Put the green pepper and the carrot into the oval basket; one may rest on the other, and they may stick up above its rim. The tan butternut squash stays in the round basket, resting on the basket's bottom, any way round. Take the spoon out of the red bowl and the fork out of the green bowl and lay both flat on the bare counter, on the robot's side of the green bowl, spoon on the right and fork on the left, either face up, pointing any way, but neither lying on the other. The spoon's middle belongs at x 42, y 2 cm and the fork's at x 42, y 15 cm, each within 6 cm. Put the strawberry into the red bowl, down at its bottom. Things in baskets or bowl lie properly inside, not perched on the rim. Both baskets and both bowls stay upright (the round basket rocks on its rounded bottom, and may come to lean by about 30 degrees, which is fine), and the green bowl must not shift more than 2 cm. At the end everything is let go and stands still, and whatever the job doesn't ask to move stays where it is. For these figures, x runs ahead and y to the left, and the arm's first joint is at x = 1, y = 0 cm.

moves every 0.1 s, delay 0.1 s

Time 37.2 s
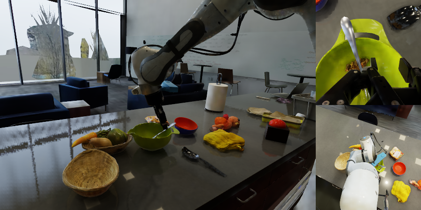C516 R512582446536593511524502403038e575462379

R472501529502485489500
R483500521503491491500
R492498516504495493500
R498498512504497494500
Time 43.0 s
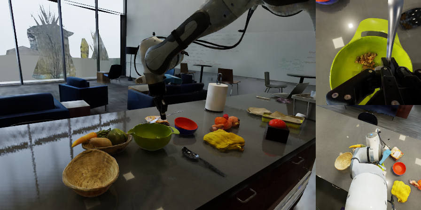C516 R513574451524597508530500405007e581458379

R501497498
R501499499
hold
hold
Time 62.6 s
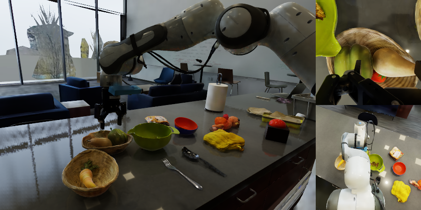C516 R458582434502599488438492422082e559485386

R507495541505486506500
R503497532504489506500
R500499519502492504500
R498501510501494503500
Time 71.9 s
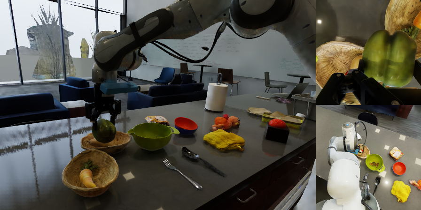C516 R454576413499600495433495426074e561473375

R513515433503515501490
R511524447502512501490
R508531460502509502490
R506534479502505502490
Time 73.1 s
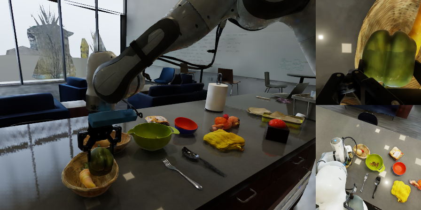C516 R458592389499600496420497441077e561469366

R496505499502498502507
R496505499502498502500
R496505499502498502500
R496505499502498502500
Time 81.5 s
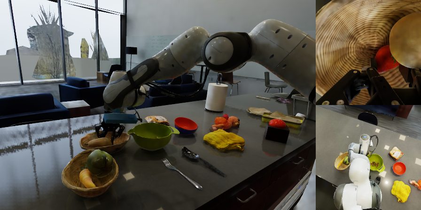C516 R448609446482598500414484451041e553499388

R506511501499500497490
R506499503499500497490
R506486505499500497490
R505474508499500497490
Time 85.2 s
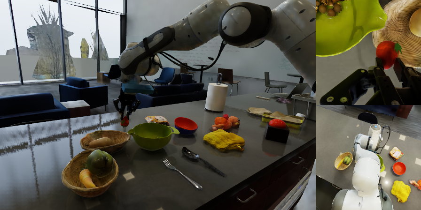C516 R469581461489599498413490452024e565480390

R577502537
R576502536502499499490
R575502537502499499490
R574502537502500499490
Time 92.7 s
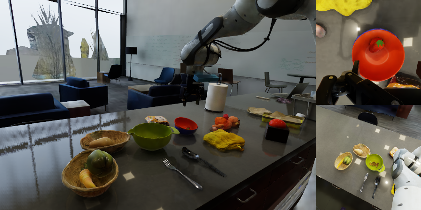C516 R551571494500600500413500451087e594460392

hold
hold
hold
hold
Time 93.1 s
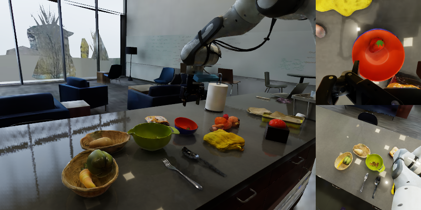C516 R552571494500600500413500451087e594459392

hold
hold
hold
hold
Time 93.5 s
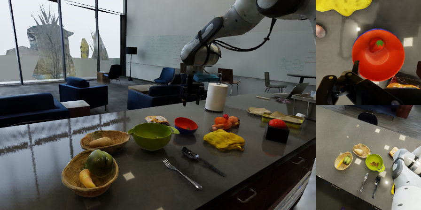C516 R552571494500600500413500451087e594459392

done
